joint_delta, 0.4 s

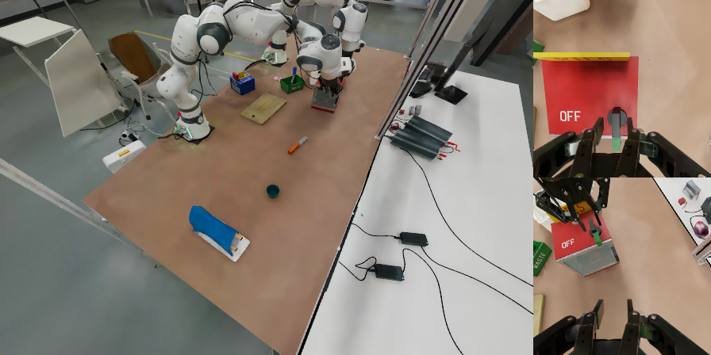R joints 11 33 18 -86 23 130 -62, 651 -111 251, 4 50 -86, 97 -24 -9, 38. L joints -30 46 -10 -60 8 105 -134, 629 104 211, -1 1 -100, 99 12 -1, 38. Camera 882 -1151 891, -31 49 -81, 86 51 -2

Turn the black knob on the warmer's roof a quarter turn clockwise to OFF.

R500500500500500500500501 L501503500491499514500500
